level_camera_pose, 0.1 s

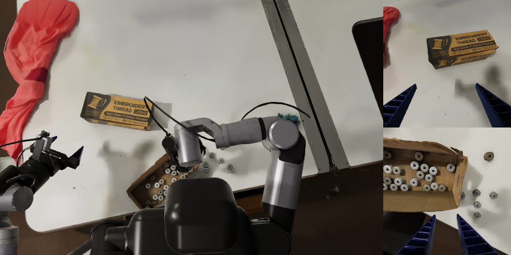R 14 1082 189, 1 100 0, 67 -1 74, 37. L -431 999 248, 27 60 75, 94 1 -35, 103. Camera 1221, 1 96 29, 100 -1 0
R504770297501600500567499574037 L392750312527560575594501465103

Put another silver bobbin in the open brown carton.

R512771298501600500568499573038
